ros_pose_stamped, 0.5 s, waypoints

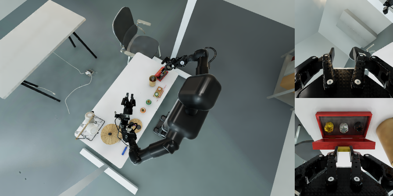R 367 -417 115, 42 -6 -91, 14 99 0, 29. L 434 68 377, 43 -88 20, -47 -41 -78, 48. Camera 147 261 1297, 16 -25 -95, -85 -53 0
right_pose: {position: {x: 0.3672, y: -0.4166, z: 0.1146}, orientation: {x: 0.067, y: 0.974, z: -0.015, w: 0.216}}
right_gripper: {position: 0.0291}
left_pose: {position: {x: 0.4335, y: 0.0677, z: 0.3772}, orientation: {x: 0.334, y: -0.538, z: 0.771, w: 0.074}}
left_gripper: {position: 0.0480}

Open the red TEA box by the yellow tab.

right_pose: {position: {x: 0.4139, y: -0.4228, z: 0.1236}, orientation: {x: 0.067, y: 0.979, z: -0.015, w: 0.193}}
right_gripper: {position: 0.0252}
left_pose: {position: {x: 0.4335, y: 0.0677, z: 0.3773}, orientation: {x: 0.334, y: -0.537, z: 0.771, w: 0.074}}
left_gripper: {position: 0.0484}
